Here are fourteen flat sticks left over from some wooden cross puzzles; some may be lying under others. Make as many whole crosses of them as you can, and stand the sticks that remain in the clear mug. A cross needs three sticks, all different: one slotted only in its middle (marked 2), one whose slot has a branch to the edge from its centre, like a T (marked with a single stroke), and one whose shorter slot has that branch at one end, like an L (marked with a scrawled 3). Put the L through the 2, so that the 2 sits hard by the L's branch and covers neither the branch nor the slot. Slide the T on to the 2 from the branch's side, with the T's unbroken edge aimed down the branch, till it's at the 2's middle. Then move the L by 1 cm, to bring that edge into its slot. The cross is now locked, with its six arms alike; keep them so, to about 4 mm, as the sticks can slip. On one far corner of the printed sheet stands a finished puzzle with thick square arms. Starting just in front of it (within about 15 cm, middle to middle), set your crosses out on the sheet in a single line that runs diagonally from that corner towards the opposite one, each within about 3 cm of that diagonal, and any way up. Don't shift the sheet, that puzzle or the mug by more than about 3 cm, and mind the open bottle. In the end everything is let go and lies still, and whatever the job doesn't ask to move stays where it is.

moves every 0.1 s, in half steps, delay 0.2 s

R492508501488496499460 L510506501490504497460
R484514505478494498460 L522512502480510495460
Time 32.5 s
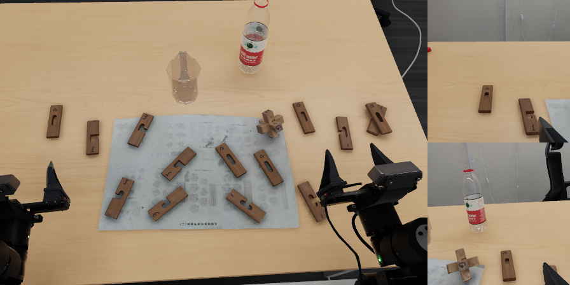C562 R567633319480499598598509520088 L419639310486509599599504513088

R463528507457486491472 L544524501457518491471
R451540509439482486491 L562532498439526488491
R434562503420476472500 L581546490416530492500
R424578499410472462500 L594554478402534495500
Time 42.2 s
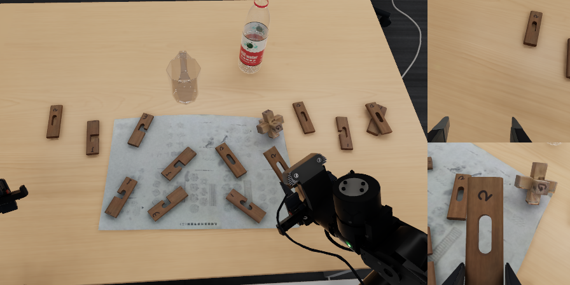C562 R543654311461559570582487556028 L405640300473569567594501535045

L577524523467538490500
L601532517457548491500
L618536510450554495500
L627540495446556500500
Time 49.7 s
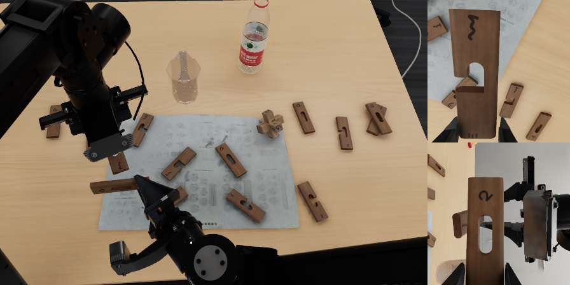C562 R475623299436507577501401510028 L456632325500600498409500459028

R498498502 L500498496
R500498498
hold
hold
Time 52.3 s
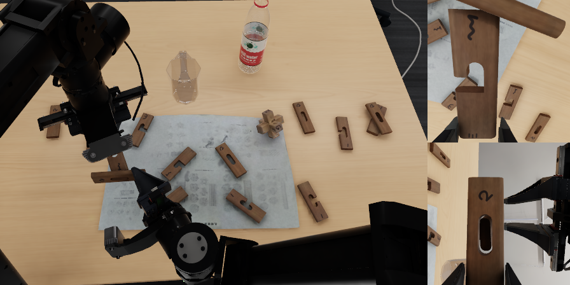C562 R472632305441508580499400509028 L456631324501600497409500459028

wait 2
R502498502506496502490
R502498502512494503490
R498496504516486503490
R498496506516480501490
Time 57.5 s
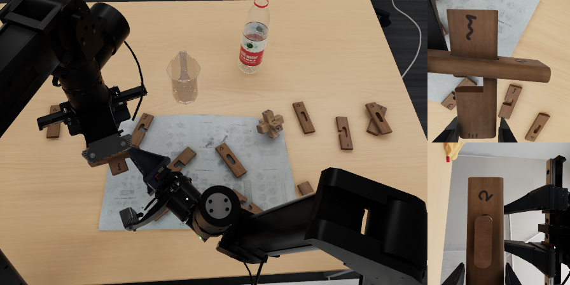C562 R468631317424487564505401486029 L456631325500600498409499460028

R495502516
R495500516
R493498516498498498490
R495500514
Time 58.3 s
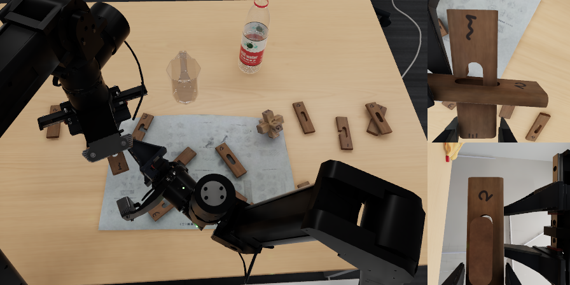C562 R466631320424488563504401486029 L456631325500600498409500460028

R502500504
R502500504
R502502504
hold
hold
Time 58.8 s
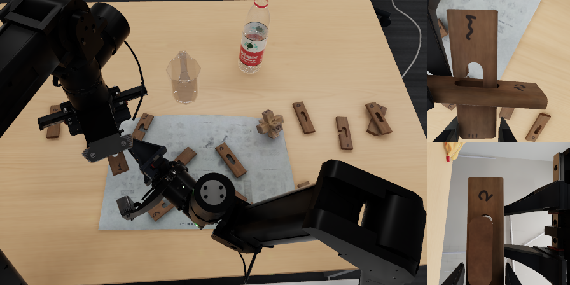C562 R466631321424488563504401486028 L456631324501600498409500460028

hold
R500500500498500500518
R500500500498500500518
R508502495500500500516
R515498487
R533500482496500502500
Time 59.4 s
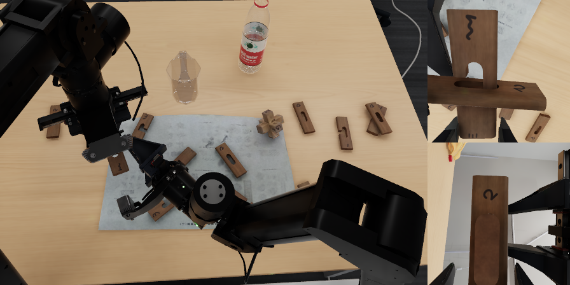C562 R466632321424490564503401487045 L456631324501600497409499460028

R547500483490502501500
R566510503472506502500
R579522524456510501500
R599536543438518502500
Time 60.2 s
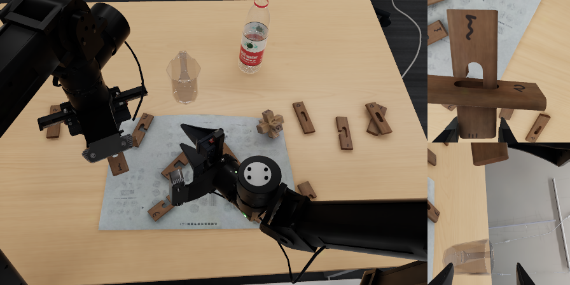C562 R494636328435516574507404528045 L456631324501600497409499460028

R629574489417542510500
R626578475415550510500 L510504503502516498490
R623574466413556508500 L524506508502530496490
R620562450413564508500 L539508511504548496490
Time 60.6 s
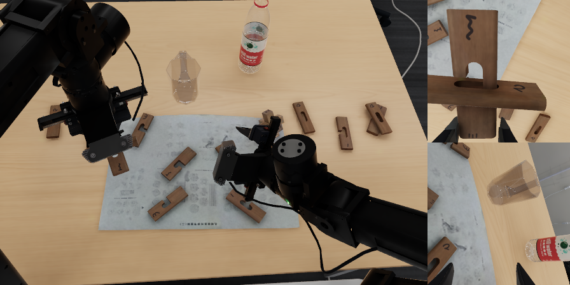C562 R522648329456554571529433569045 L456631324501600497408500462028

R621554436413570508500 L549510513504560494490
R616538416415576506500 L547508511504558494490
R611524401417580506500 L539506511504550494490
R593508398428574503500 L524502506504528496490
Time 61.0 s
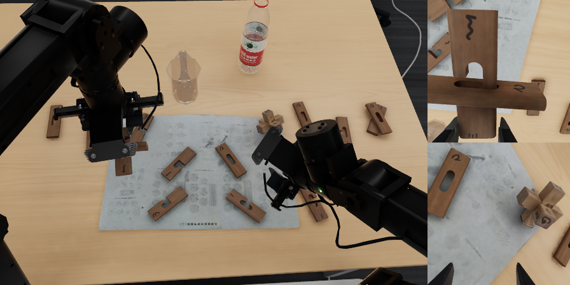C562 R543656321478582553560468574045 L463633326502600498401502488028

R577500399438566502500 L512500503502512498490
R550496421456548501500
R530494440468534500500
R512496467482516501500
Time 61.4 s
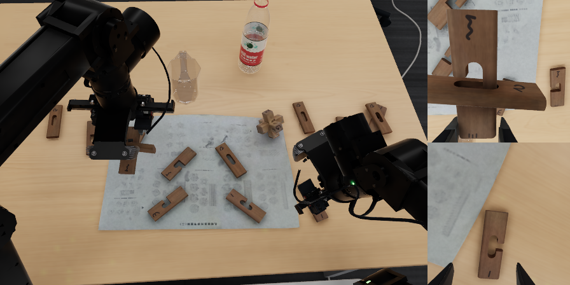C562 R561656304495598521590496543045 L467634327504600500400504505028

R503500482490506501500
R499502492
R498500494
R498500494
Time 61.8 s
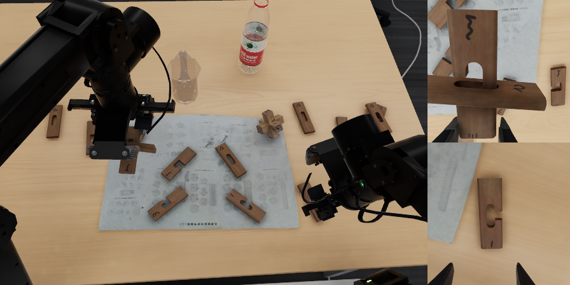C562 R562656300496599515593498537045 L467634327504600500400504505028

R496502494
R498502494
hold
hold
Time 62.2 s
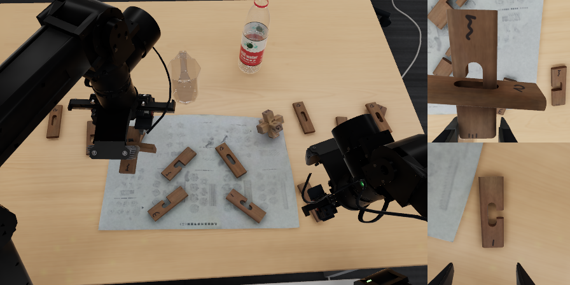C562 R562656300496599514593499537045 L467634327504600500400504505028

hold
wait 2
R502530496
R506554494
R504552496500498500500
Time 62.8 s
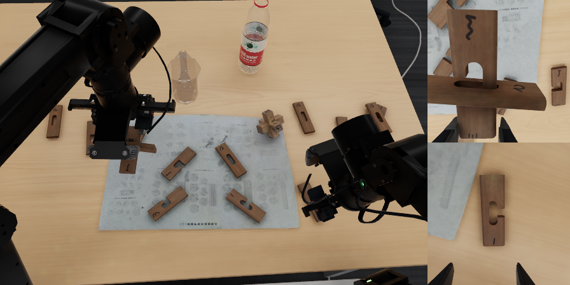C562 R562657299496599513593499537045 L467634327504600500400504505028

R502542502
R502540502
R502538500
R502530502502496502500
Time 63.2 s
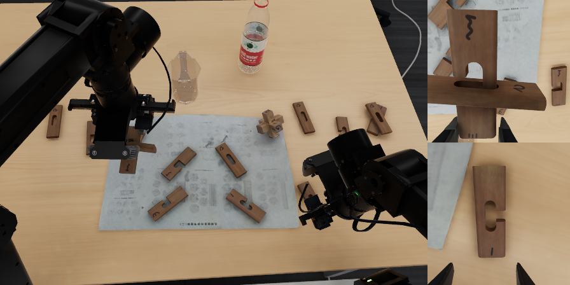C562 R563666298496599512593499537045 L467634327504600500400504505028

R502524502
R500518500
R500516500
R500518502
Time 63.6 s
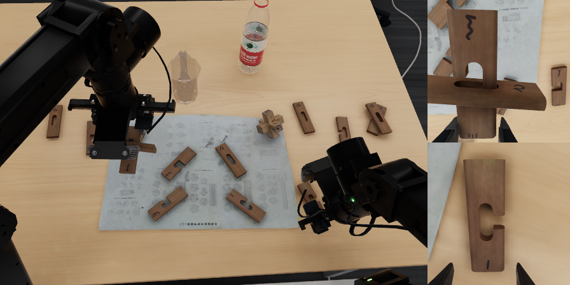C562 R564671297495599512593500538045 L467634327504600500400504505028

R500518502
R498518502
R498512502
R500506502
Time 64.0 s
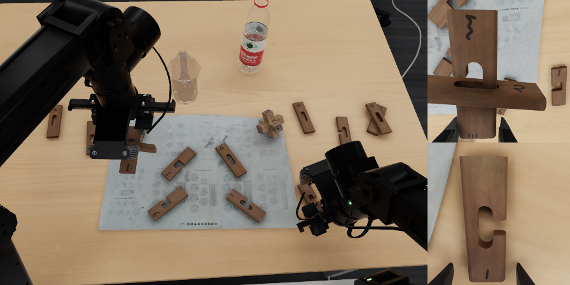C562 R564674297495599512592500538045 L467634327504600500400504505028

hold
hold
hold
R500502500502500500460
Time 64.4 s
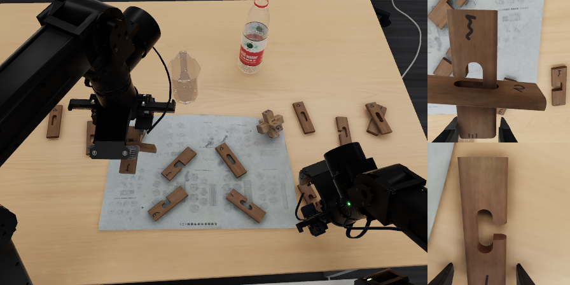C562 R564675298495599512592500538045 L467634327504600500400504505028

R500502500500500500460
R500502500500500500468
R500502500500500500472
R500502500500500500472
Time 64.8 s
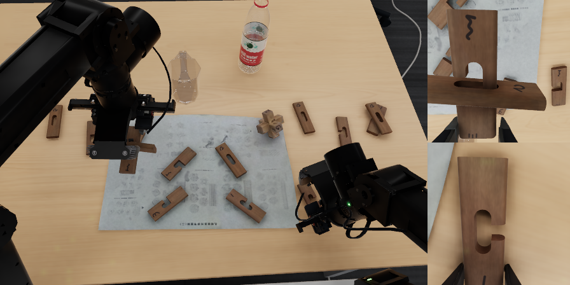C562 R564675298495599513592500538028 L467634327504600500400504505028

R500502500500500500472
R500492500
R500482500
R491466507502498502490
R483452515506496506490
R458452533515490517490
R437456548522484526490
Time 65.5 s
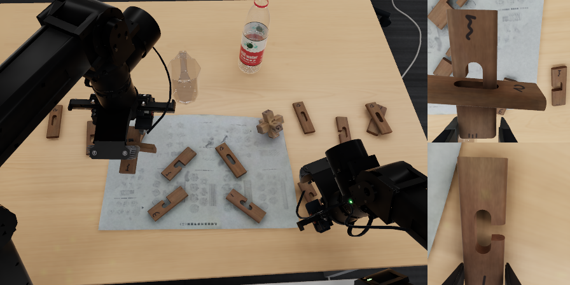C562 R563671299494599514592500539028 L467634327504600500400504505028

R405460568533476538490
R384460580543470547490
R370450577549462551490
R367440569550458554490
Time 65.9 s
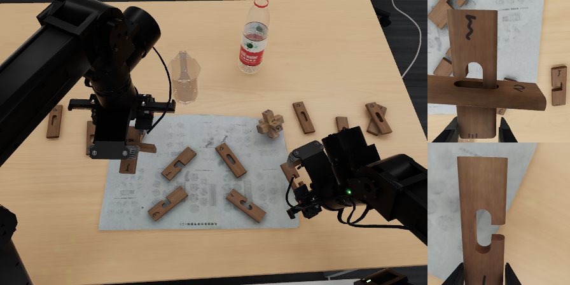C562 R548664309470591528585511552028 L467634327504600500400504505028

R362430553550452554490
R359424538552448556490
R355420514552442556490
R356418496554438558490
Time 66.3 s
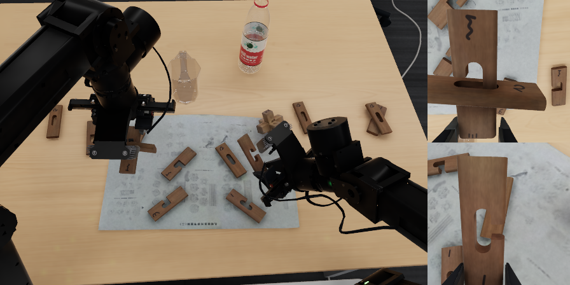C562 R527657318439570537565517574028 L467634327504600500400504505028

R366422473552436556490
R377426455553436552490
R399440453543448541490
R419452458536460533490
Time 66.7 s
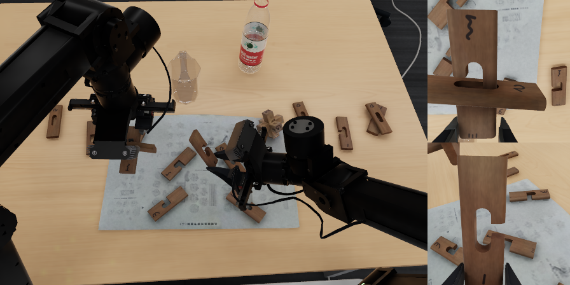C562 R498645315407531519522506597028 L467634327504600500400504505028

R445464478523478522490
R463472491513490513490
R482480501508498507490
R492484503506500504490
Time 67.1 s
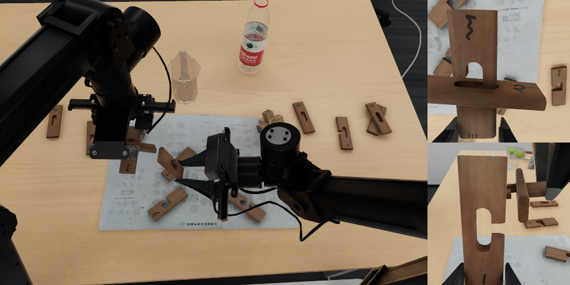C562 R487642309402518505504495600028 L467634327504600500400504505028

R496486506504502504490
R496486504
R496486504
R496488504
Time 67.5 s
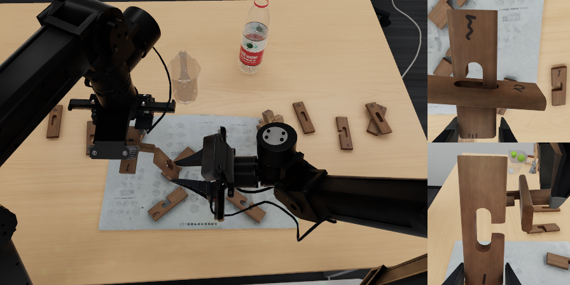C562 R486641309401517504503494600028 L467634327504600500400504505028

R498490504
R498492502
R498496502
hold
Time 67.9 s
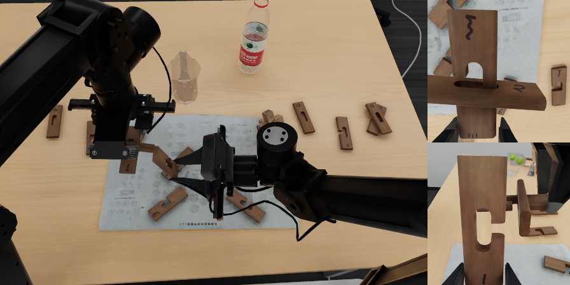C562 R486640309401515505504492600028 L467634327504600500400504505028

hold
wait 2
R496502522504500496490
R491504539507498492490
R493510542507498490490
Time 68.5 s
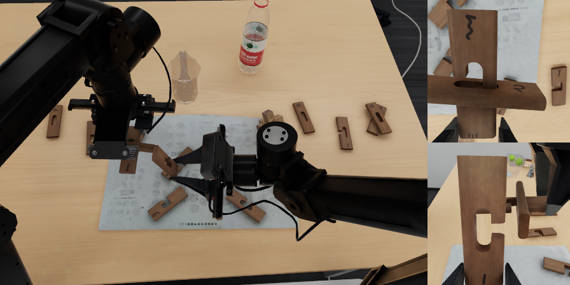C562 R485639310401515505504492600028 L467634327504600500400504505028

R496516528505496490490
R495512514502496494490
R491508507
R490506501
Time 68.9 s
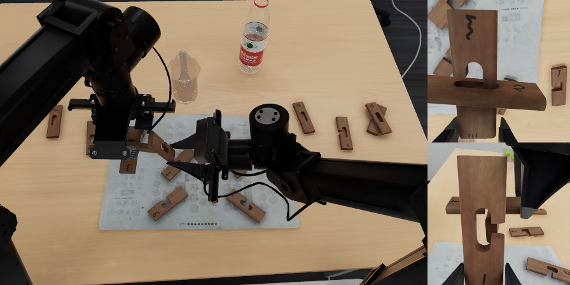C562 R483640318402519506504488599028 L467634327504600500400504505028

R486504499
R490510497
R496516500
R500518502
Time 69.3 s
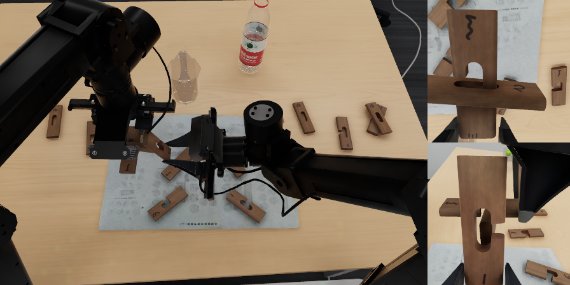C562 R482640318402519505503487599028 L467634327504600500400504505028

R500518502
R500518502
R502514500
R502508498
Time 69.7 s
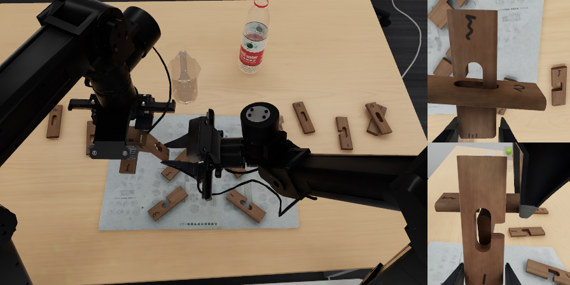C562 R481642319402519505503488599028 L467634327504600500400504505028

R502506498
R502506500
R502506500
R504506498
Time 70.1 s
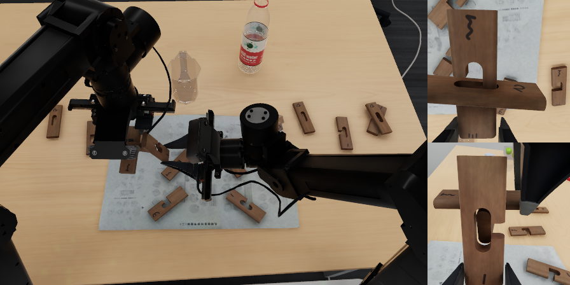C562 R481643319402519505503488599028 L467634327504600500400504505028

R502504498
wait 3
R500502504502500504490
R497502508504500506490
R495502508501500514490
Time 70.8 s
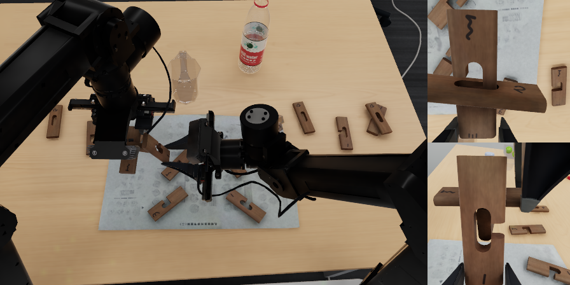C562 R481644319402519505503487599028 L467634327504600500400504505028

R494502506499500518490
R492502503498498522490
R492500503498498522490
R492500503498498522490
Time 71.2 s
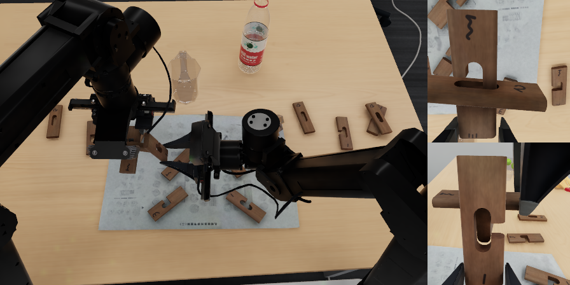C562 R480644319401510504502485599028 L467634327504600500400504505028

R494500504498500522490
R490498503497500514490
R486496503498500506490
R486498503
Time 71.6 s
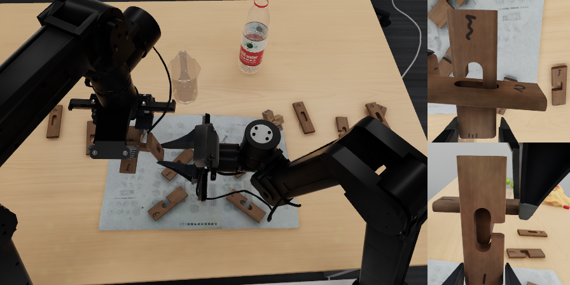C562 R478644320400496502503484599028 L467634327504600500400504505028

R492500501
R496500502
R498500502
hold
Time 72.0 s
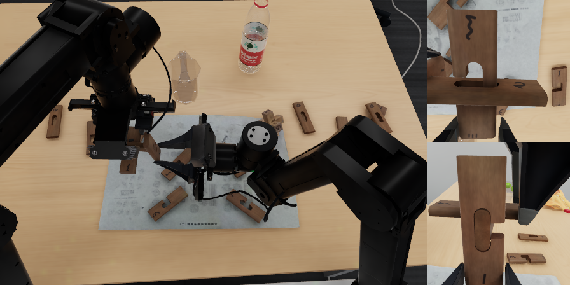C562 R476644320400495502502485599028 L467634327504600500400504505028

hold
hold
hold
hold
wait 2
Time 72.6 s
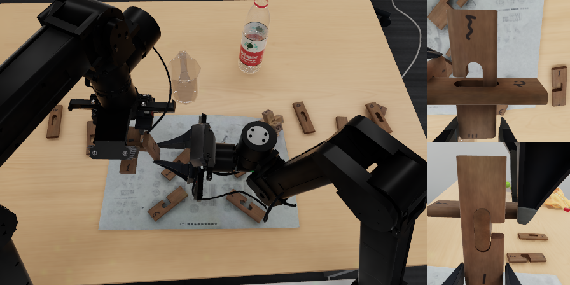C562 R476644320400495502503486599028 L467634327504600500400504505028

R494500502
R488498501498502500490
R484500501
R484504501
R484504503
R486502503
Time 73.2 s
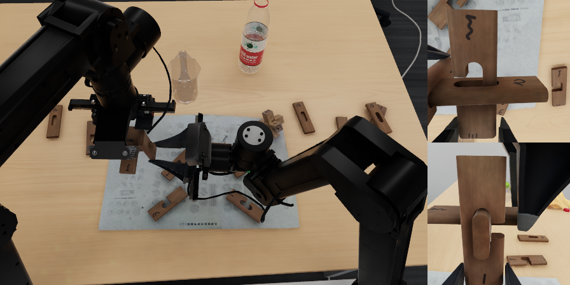C562 R474643320400495503504486599028 L467634327504600500400504505028

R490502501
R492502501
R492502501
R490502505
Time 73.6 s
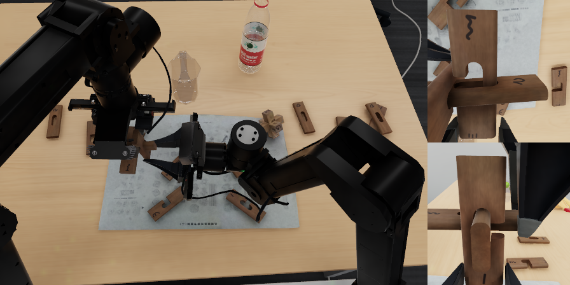C562 R472644320400495503504487599028 L467634327504600500400504505028

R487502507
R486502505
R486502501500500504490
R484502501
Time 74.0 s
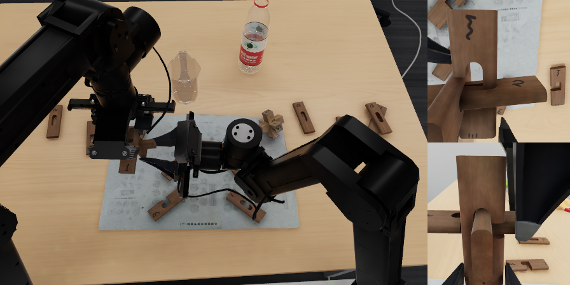C562 R469644321400495503503487599028 L467634327503600500400503505028

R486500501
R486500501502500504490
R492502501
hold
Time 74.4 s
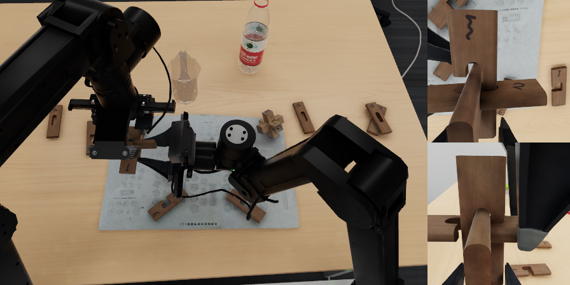C562 R466644321400493503504487599028 L467634327504600500400504505028

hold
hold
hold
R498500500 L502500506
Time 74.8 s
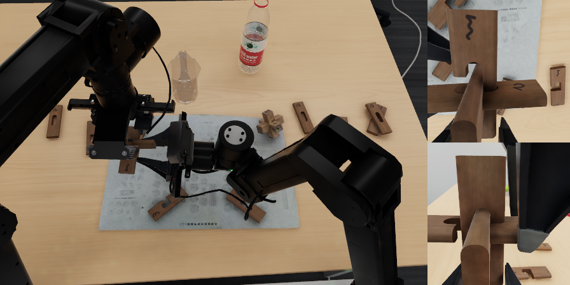C562 R466644321400492503504486599028 L467634327503600500400503505028

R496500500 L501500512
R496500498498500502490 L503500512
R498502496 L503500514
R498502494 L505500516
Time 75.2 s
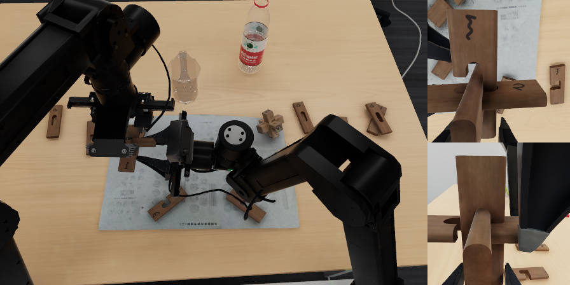C562 R466644322400492504506487599028 L467634328503600499400503505028

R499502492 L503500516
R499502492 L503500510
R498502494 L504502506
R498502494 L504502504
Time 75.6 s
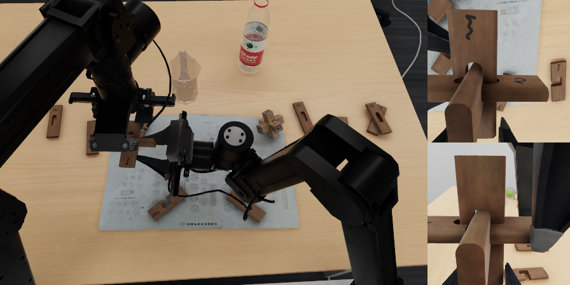C562 R466644322401491504506487599028 L467633330503600499400503506028

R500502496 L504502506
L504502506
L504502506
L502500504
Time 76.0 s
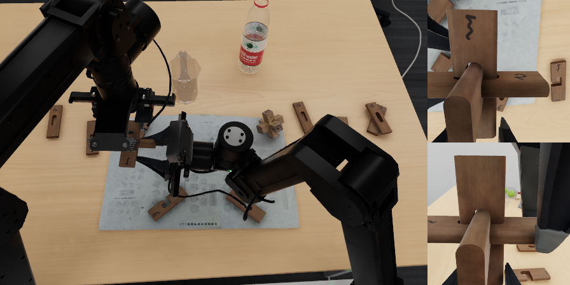C562 R465644322400491503505487599028 L467633330503600499400503506028

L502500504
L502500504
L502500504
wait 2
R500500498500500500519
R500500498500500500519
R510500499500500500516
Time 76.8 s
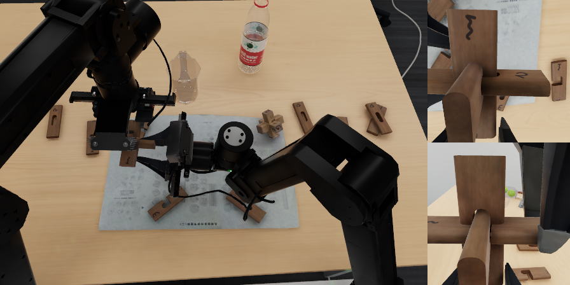C562 R466644322400491504505487599030 L467634331504600499400504506028

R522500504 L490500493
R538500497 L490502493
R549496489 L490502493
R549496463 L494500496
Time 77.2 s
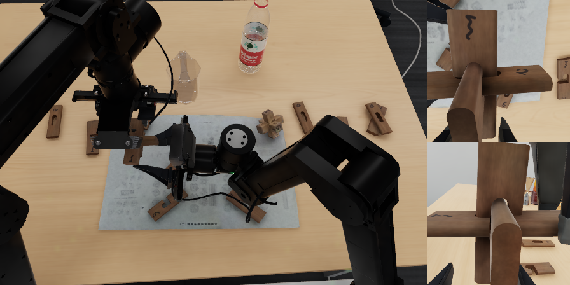C562 R468646320400493502503488599046 L468633331506600500400506505028

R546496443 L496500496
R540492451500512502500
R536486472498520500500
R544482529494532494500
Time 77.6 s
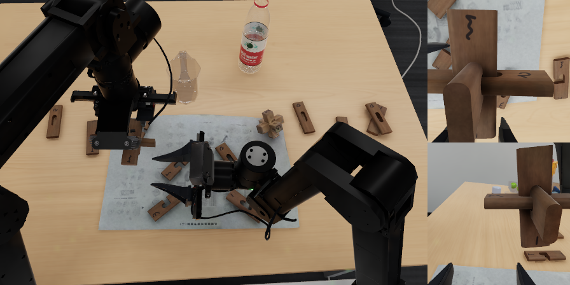C562 R476648310400494501502489599046 L467634331504600500400504505028

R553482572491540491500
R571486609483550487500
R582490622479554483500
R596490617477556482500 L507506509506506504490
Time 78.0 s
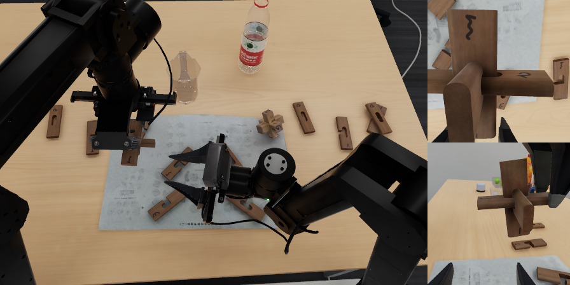C562 R485644314402497518518493598046 L467634331504600500400504505028

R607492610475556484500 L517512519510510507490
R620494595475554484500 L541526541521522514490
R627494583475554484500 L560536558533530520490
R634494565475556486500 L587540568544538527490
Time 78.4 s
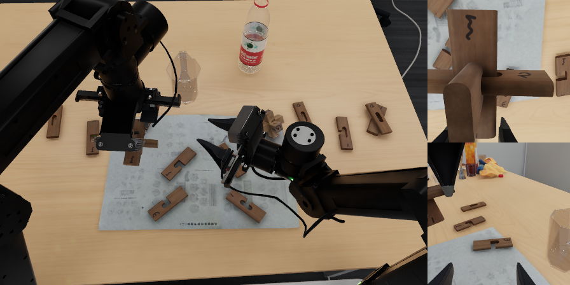C562 R506641336415513551552502586046 L471636333500600504401499511028

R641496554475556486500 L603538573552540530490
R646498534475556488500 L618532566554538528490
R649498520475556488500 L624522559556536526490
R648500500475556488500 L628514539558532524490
